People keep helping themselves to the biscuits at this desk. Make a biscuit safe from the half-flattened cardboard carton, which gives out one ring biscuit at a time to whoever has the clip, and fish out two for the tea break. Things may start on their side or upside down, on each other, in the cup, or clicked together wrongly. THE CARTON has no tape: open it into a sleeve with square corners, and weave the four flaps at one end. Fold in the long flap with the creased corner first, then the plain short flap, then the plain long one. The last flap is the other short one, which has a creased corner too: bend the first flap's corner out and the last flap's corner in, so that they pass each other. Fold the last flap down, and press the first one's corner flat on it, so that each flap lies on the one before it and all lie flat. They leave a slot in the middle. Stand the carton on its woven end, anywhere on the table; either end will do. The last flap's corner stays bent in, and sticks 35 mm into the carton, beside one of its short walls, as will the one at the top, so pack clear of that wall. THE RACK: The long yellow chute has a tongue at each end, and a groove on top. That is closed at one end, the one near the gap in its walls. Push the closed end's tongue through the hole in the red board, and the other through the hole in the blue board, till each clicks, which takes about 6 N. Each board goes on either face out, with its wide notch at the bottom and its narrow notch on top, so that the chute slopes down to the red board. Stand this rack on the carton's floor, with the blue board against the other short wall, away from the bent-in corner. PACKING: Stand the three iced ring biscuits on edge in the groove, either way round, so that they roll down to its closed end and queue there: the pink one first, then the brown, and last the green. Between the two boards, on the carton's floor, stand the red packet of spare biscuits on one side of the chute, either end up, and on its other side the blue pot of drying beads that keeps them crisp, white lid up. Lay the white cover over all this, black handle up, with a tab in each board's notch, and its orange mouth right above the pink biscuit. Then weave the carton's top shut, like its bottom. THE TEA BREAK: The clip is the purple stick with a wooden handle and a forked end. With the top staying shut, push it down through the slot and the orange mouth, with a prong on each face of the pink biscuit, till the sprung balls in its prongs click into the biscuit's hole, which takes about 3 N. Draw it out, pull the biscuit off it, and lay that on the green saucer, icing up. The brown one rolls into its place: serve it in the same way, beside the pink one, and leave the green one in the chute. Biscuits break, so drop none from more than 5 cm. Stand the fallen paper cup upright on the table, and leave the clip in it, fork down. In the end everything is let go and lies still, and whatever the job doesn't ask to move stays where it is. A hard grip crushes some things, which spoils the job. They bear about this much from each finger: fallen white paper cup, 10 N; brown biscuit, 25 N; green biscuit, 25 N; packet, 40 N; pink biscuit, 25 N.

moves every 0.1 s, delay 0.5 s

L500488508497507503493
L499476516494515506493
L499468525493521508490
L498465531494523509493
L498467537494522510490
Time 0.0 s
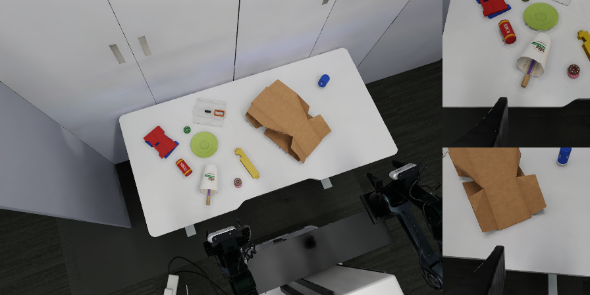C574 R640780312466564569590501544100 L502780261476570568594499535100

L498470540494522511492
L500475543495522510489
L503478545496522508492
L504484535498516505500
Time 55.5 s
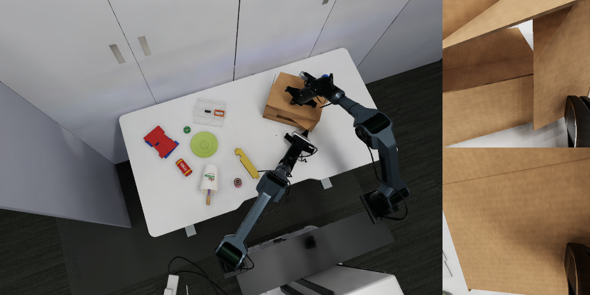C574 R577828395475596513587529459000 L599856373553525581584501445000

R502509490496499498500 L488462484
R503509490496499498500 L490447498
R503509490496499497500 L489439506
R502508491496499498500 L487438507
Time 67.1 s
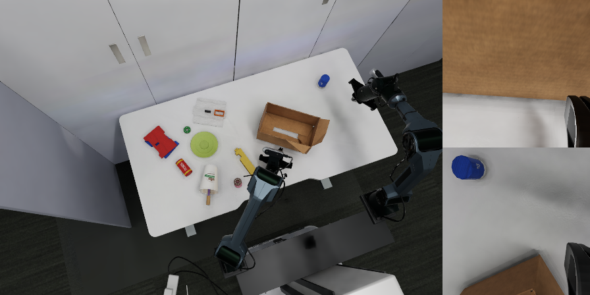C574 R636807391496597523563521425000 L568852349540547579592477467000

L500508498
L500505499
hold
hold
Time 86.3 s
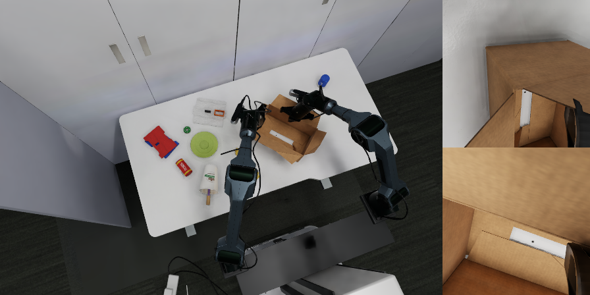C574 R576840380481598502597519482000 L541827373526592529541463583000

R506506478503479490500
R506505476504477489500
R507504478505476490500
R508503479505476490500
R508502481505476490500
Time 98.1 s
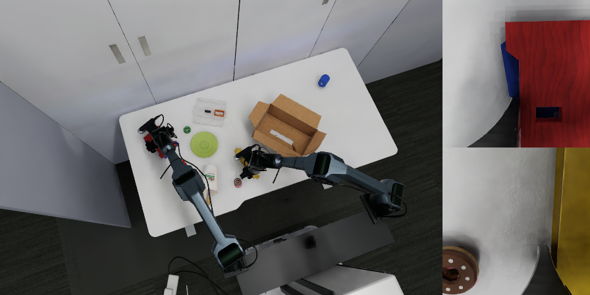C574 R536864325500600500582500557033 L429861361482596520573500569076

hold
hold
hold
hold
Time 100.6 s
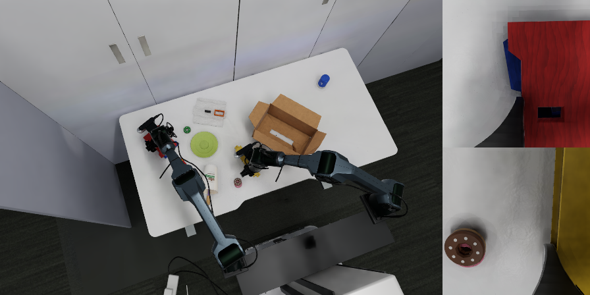C574 R536855326499600501582500557033 L429857361482596519573500569077

R504471488496485504490 L506466506501502502490
R506460483496479506490 L514450515504505506490
R506456481496477508490 L523443524507508510490
R509457480497477509490 L531442527509511512490
R510459479497476509490 L535444528511511513490
R512461477498476510490 L536444525512512512490
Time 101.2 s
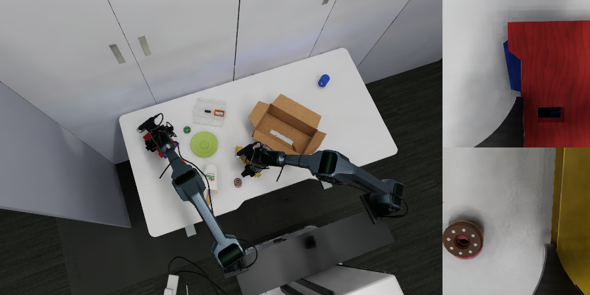C574 R538851324500600498578501562033 L430854361481596520573500568077

R513463476499476510490 L537444522512512511490
R512468478499479510490 L535451517512511509490
R511474481500482509490 L532458513511509508490
R511477484500484509490 L530464510510509507490
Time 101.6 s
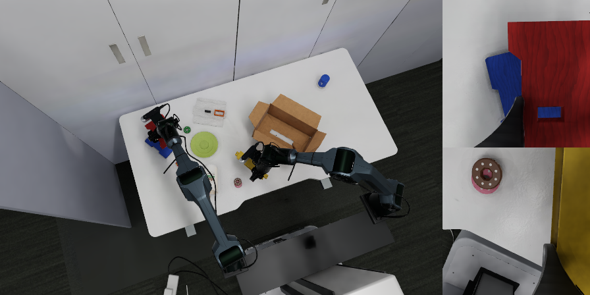C574 R542838319495600492563509577033 L436837367474593527579504561077

R506485489500489507490 L521476507507506504490
R506486489500489507490 L522476506507507504490
R508484488501488507490 L525474504507507504490
R512482486501487508490 L531469504509509504490
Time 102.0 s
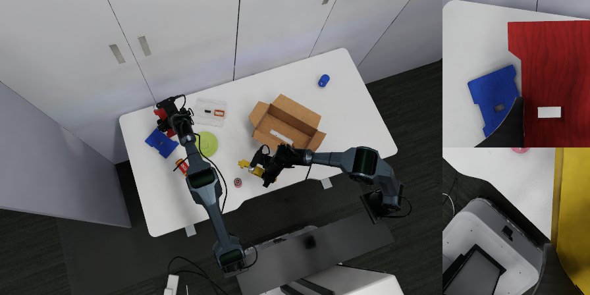C574 R549824311488598486539517591033 L449818374468584543586507550077

R506486489501490507490 L525475505508507503490
R507487489501490507490 L526475504508508503490
R510487487501488508490 L529475501508508503490
R514485485501486509490 L534471500509510503490
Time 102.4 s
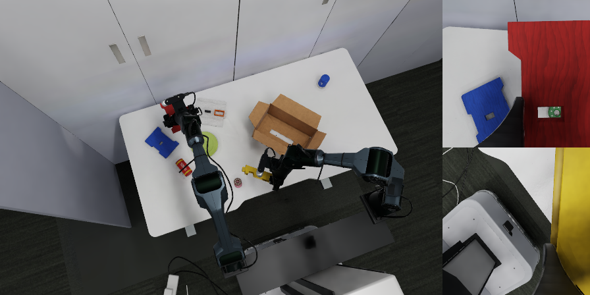C574 R553819307485597483525520595033 L456809375467580550589509544077

R508488489501490507490 L527477501507508502490
R509489490502490507490 L528477500508508502490
R511489490502489508490 L530477497508509502490
R515488489502487509490 L536474495509511502490
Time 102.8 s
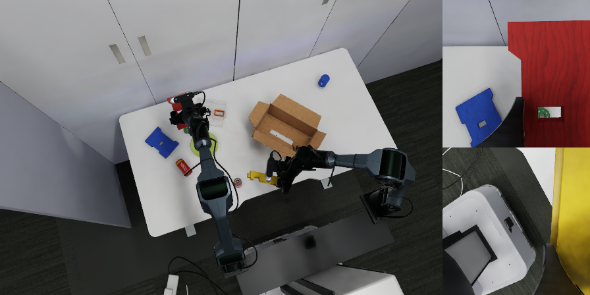C574 R558814304481597482514521597033 L464802376468575558592509538077

R509491492502490507490 L528480497507509501490
R507492501502491507490 L529480496507509501490
R507492508502491507490 L532480492508510501490
R509490512503490508490 L538477490508512501490
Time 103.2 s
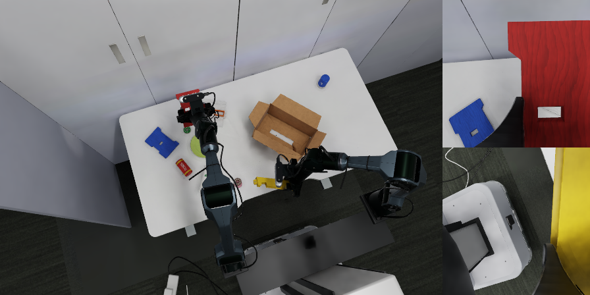C574 R564809300477595479499521598033 L473793374472570566595510530077

R506493510502493506490 L530481494507509500490
R505493518502492505490 L531482492507509500490
R506492526502492505490 L533482488507511500490
R507490534502490506490 L539481484508512500490
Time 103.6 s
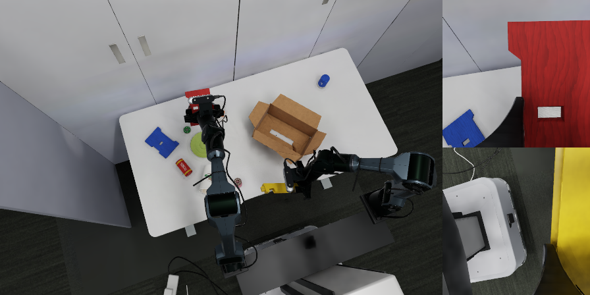C574 R569806298474594477485520597033 L482787372477565573597510521077

R503491525502492506490 L530484489507510500490
R502489527503492507490 L531485487507510499490
R504487531503492508490 L533485484507511499490
R507485538504490509490 L538484480507513499490
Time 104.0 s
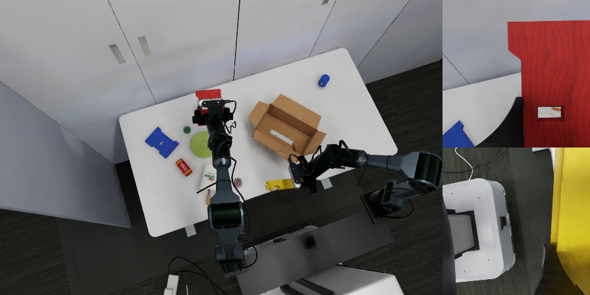C574 R571804303470592477477516596033 L490781369483560578599510513077

R504488528503492507490 L530488486506510498490
R506488527504492507490 L530489483506510498490
R509487530504492508490 L533489479506512498490
R512485536505490510490 L538488474507514499490
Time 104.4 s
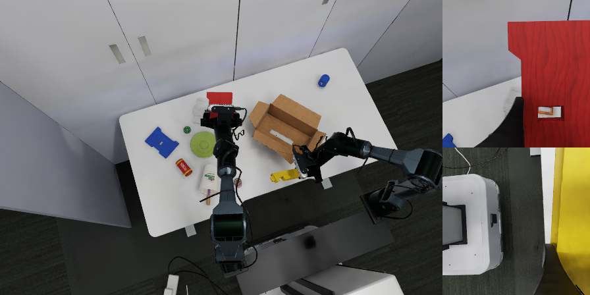C574 R574801313466591476466512593033 L501775364492554584599511502077

R508488527504493508490 L530490482506511499490
R502493514502495505490 L529491480505511499490
R498497504 L530492476505512498490
R497498501 L535492470506514498490
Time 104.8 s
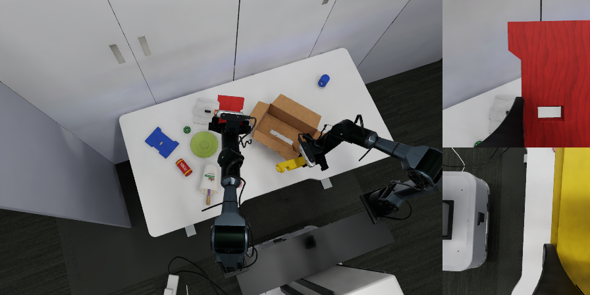C574 R577798322462589476458507591033 L509771359500550587599510494077

R497499502 L528493478505511498490
R497499502 L528495477504511497490
R497500502 L529496473504512497490
R498501501 L533496466504514497490
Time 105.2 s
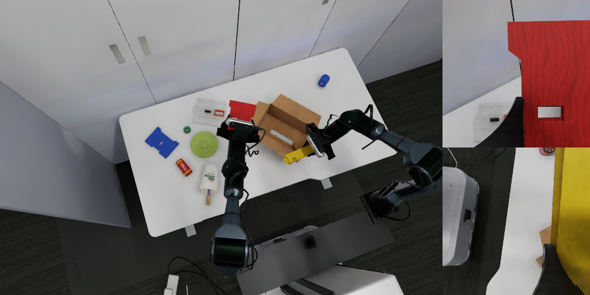C574 R580795330457587476451500587033 L519768351512544589598511482077

L526497474504511497490
L525498473503511497490
L526499470503512497490
L530499464504514496490
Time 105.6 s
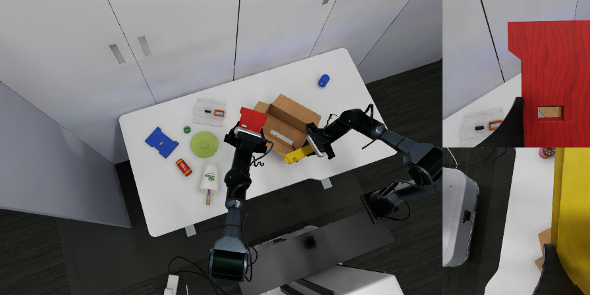C574 R580794330457587476451499587033 L526766344521540589596511473077

L524500472503512497490
L523501471503512497490
L524502467502513497490
L527504460502514496490
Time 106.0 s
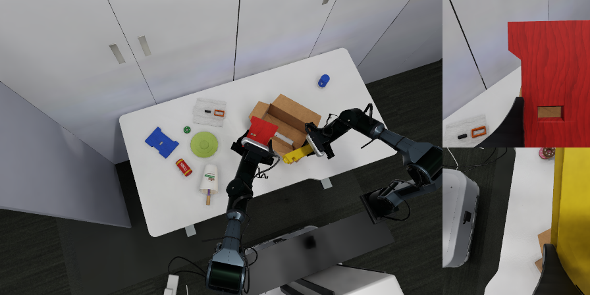C574 R579794330457587476451500587033 L534765333533536587591511461077

L521503470501511496490
L520504469501511496490
L520505465501513496490
L523507458502515496490
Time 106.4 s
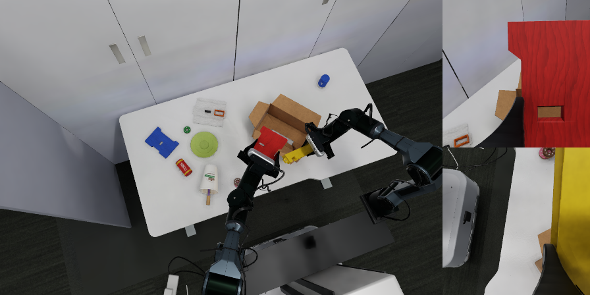C574 R579794331457587476451500587033 L541765324544532584586511450077

L519506468501512497490
L518507468501511497490
L517507465501512497490
L518509462501513497490
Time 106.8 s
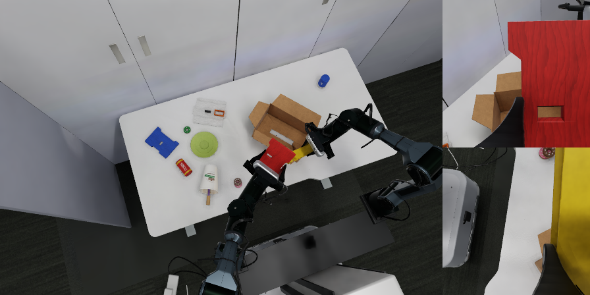C574 R579794331457587476451500587033 L547765314554529579580511441077

L515507471500511497490
L516506478500510497490
L518506482500509497490
L518506484500508497490
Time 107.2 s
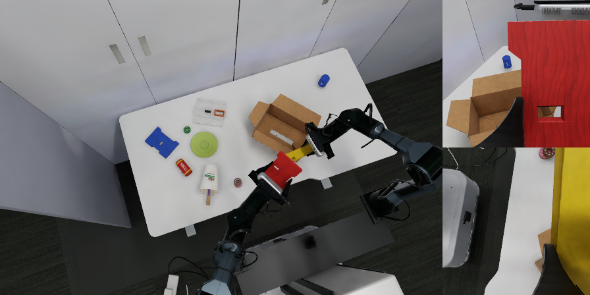C574 R579794331457587476451500587033 L552767303564527572572511432077

L515506493499505497490
L512505499499503498490
L511506503
L510505503
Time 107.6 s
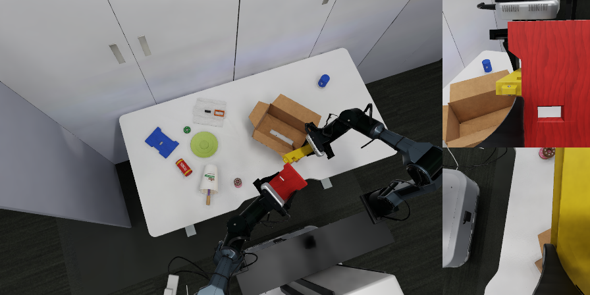C574 R579794331457587476451500587033 L557769295572525565565511425077

L510504504
L510502504
L509501504499500498490
L507498503
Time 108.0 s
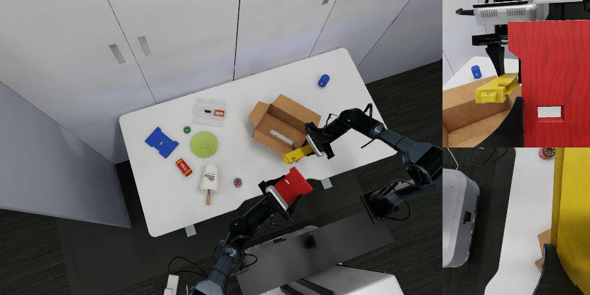C574 R579794331457587476451500587033 L560770294574524563562511422077

L504498502
L502500501
L502501501
L502501501
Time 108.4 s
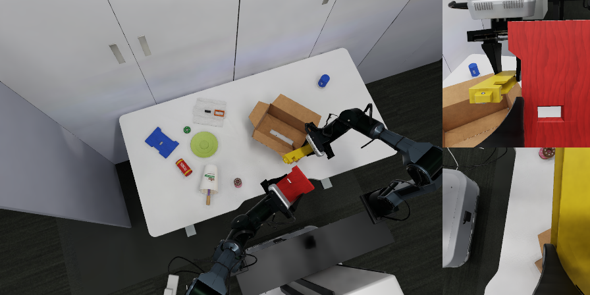C574 R579794331457587476451500587033 L562773296574525562562511422077

L502500500
L502499500
L502499500
L501498500
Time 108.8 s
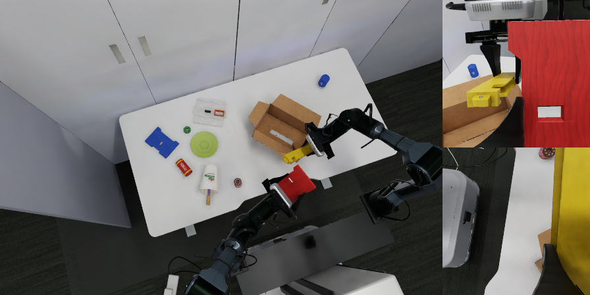C574 R579794331457587476451500587033 L563773296574525562562510422077

L501498499
hold
hold
hold
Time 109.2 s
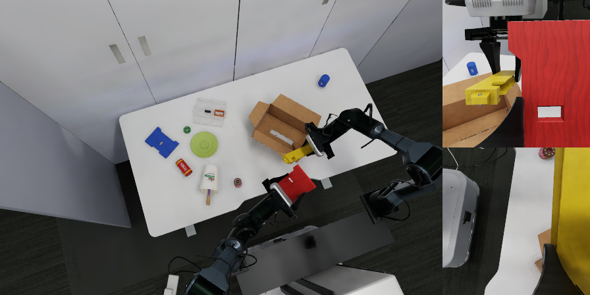C574 R579794331457587476451500587033 L563773296574525562562509422077

hold
L493497513502499500490
L488495525
L487495528503499500490
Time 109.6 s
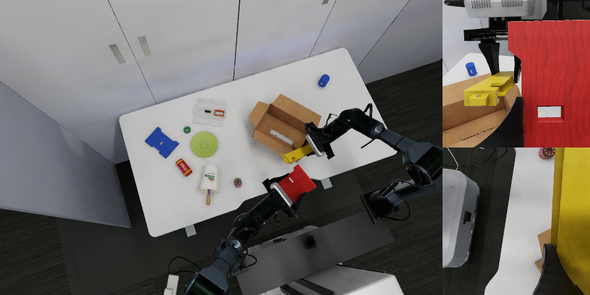C574 R579794331457587476451500587033 L564773296575525562562509422077

L488501523500501501490
L487505517
L488506514497502501490
L490506511497502501490
L492506508497502501490
L494506505497501501490
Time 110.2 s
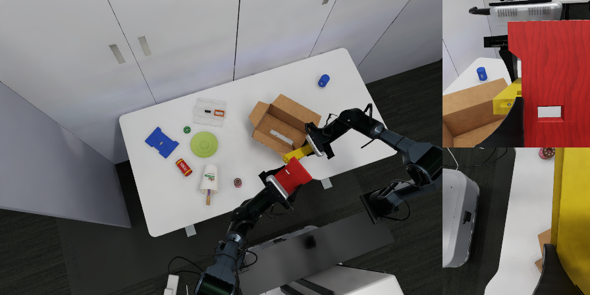C574 R579794331457587476451500587033 L560771304574522564563512423077

L498507504
L502507505
L504508506
L504507506
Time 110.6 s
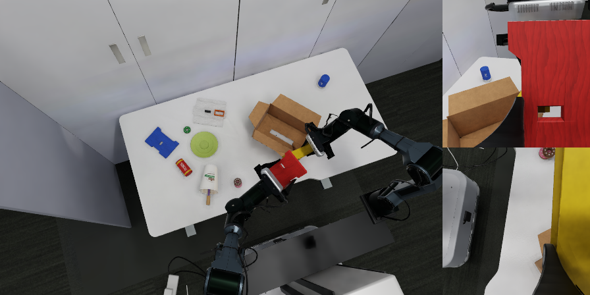C574 R579794331457587476451500587033 L556772308574523563562511422077

L502506505
L500504504
L499503502
L499503502
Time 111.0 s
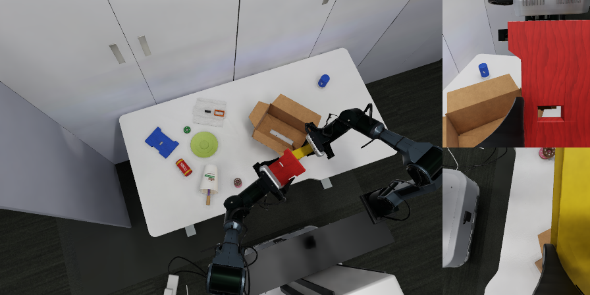C574 R579794331457587476451500587033 L556773310575525561561509421077

L499504501
L499504501
L499503501
L499503501
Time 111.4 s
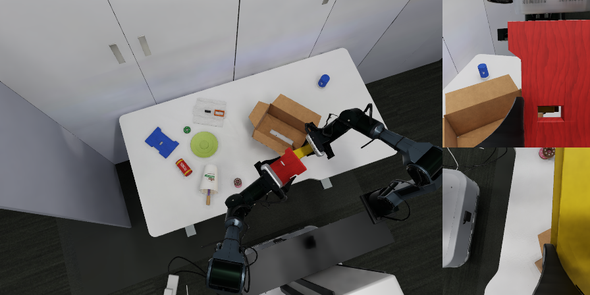C574 R579794331457587476451500587033 L557774311575525561561510421077

L499503501
L499502501
hold
hold
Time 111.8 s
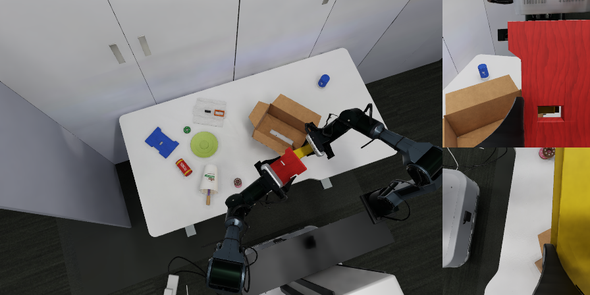C574 R579794331457587476451500587033 L557774311575525562561509422077

hold
L501501501
L503502503
L504503504
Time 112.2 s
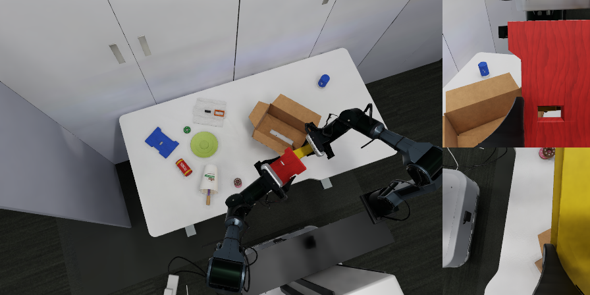C574 R579794331457587476451500587033 L557775311574526562562509422077

L505503505
R499500497 L505503504
R498499495500499500490 L504503503
R498499494500498500490 L504503503500501501490
R498498493 L504504503
R497498492499497501490 L505505502
R496497490499496501490 L505507502498501501490
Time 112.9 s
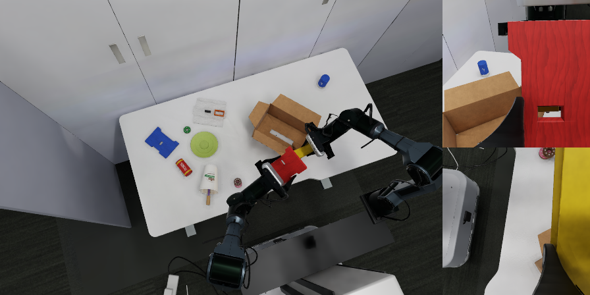C574 R579794331457587476451500587033 L558776313574526562562509422077

R495496488499495502490 L505507502
R494494487499495502490 L505507502
R495495488499495502490 L504505501
R495495488499495502490 L503505501
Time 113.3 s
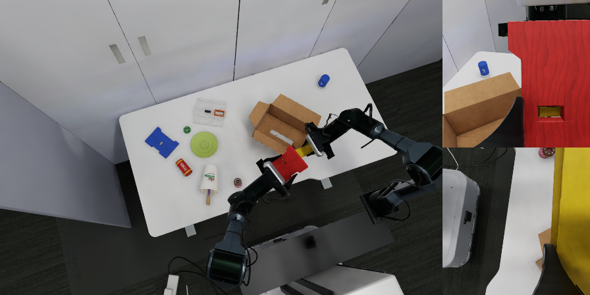C574 R580794331457587476452501588033 L559777314574526562562509422077

R496496492500497502490 L501502501
R497496495 L499500501500500500490
R498497497500499502490 L498499501
R497497497
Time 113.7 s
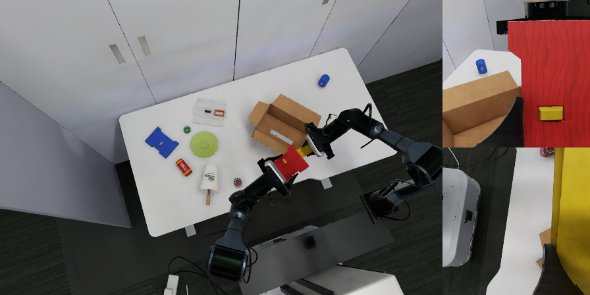C574 R579795330458587476451501587033 L560778314575527561561508421077

R498498499501500501490 L499497500501500500490
R500499502 L498496499
R500499503 L498495499502500500490
R500499502 L498495499
L498496499
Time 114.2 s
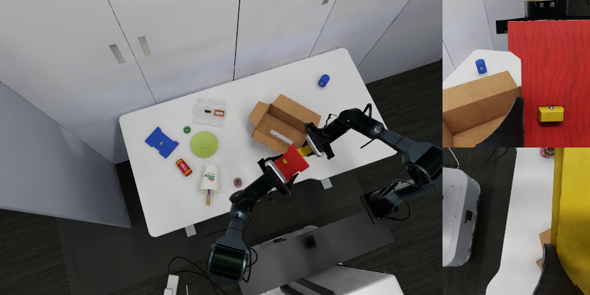C574 R579795330457587476451501587033 L561778314575527561561509421077

L498496499
L498497499
L499497499
L499497499
L499498499
hold
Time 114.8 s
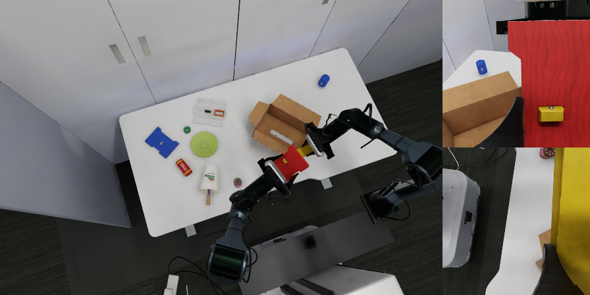C574 R579794330457587475451501587033 L560778314574527561561509422077

hold
R501501501
hold
hold
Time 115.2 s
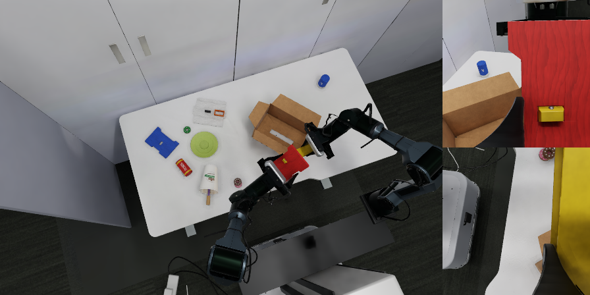C574 R579794330456586475451500587033 L560777314574526561561509422077

hold
R501501501501501500514
R501500501501501500513
R501501500500501499511
L502500499
R498499498 L503499499
R498499498 L502499500
R498499498 L502499500
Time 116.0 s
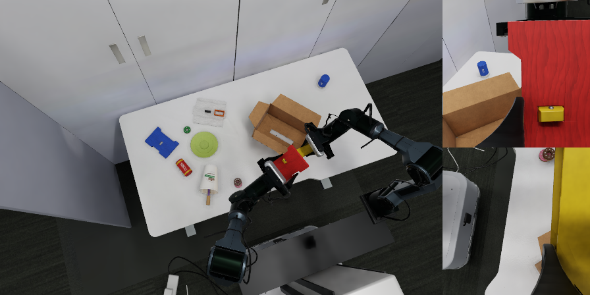C574 R579794330456587476451500587039 L560777314574526562562510422077

L502499500
R506486503500500501494 L502499500
R512473506500500500494
R511475505
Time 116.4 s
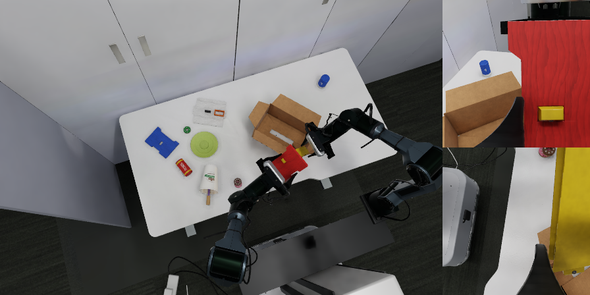C574 R580794331457587476451500587045 L559777315574526562562510422077

R505479507497505500500
R499484510495510499500
R491486515493516500500
R484488516491520500500
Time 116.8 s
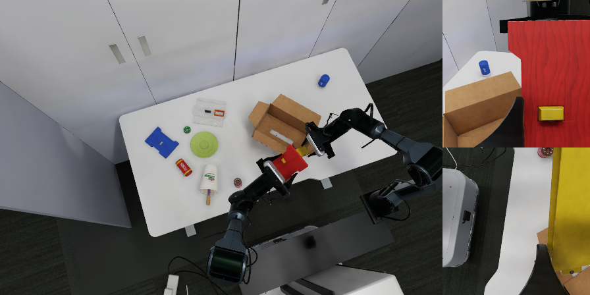C574 R580791332456587477452499588040 L559777314574526562562510422077

R481492516489521500500 L491490495499499499490
R480493516489521501500 L481480490498498498490
R484495511492515501500 L481481491
R485495511492515501500 L474496499495493497490
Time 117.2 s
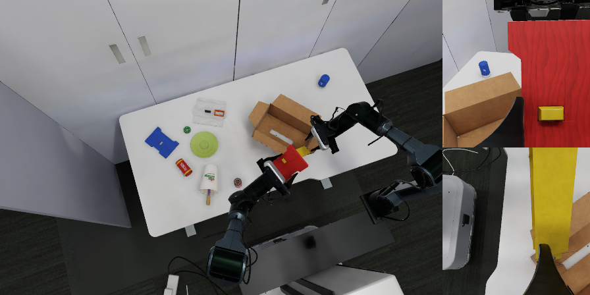C574 R580784335454586480461501592040 L559777315574526562562510422077

R483494512492516502500 L467509506493489496490
R484495511493514502500 L468512507493489495490
R482494512492515502500 L466516505492487493490
R481494513491515502500 L464518505491486492490
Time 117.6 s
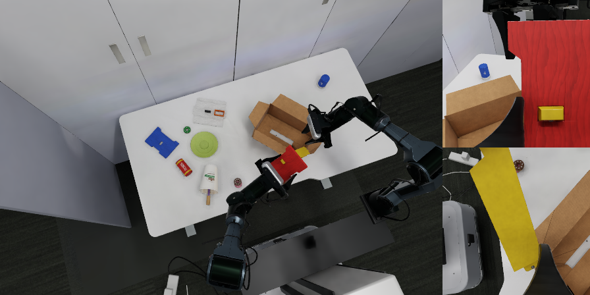C574 R576782340450585481480510597040 L557773313574525562562509422077

R483495511492514502500 L469517504491487493490
R483494511492515503500 L466517504491485491490
R481493512491516503500 L462517503491484489490
R484494511492513503500 L468514502493486490490
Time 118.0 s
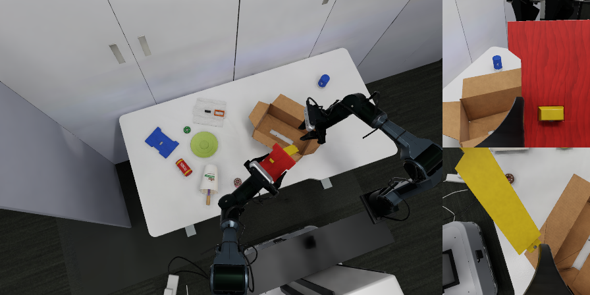C574 R571781344447583484498518598040 L546774314568525569571501429077

R483494512491514503500 L467513501494485489490
R481493513490516503500 L463513499494483488490
R484495511492513503500 L471511499495486491490
R483494511491514504500 L469510497495485490490
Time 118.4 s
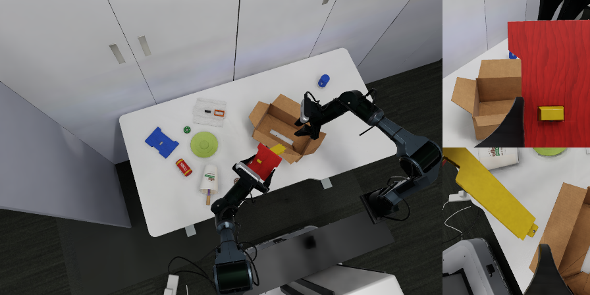C574 R567779348443581486515526595040 L535779315559526576580490441077

R481493512490516504500 L464511495495482488490
R478491514488519505500 L459511495496479486490
R477490515486520505500 L458510496497479486490
R478491516486520505500 L463505509499481489490
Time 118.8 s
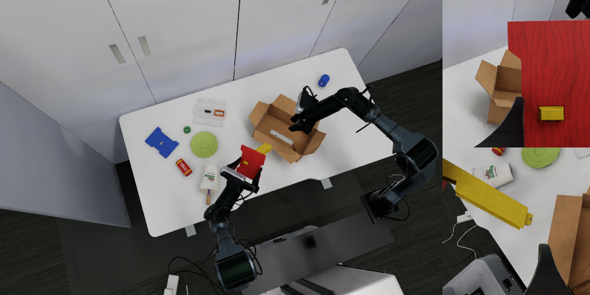C574 R563777351440579488528535590040 L526782316550525583586479454077

R478491515485519505500 L467501520501483492490
R480492513487517505500 L478499532502487495490
R482492511488515505500 L485497540502490498490
R483493510489513505500 L490498544501491499490
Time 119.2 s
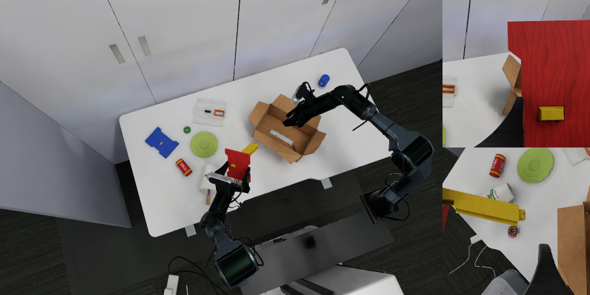C574 R557775355435575492545547576040 L513785315535523591590466474077

R488495507493509504500 L492502529500493500490
R488495507493508503500 L499505527499494500490
R487494507493509504500 L506507531498494499490
R486494509491511504500 L510507538497494499490
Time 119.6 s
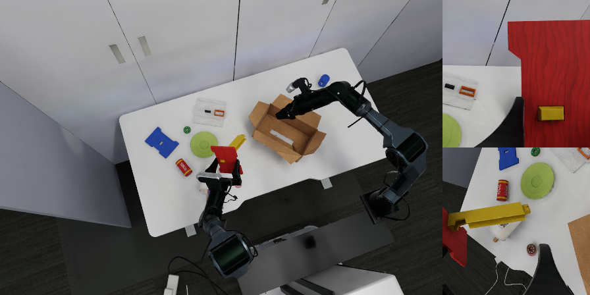C574 R551772360431572494556559558040 L506784324524518595590459485077

R489496506493508504500 L504506527498494499490
R489495507493508504500 L509508524497495499490
R487494507492509504500 L517511525496496498490
R486493509490510505500 L524512529495496497490
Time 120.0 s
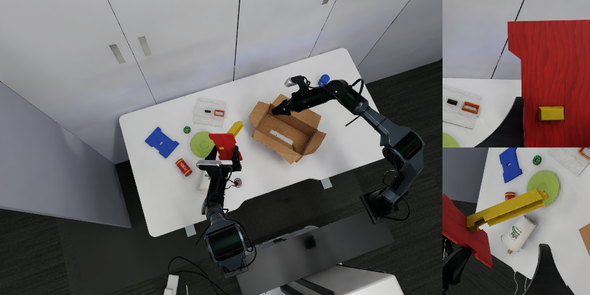C574 R548771362428570496561565546040 L507784335520517597590459489077

R488495506493508504500 L515510521496496498490
R489495506493508504500 L518511517496496498490
R488495507492508504500 L524514516495497497490
R486494508490510505500 L531516518494497497490
